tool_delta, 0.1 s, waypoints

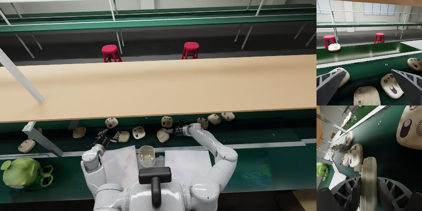R 53 1062 628, -86 46 23, 52 78 36, 25. L -345 903 545, 23 29 93, 97 -2 -23, 79. Camera 1142, -1 75 66, 100 2 0

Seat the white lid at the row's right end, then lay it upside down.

R498505508496502526481
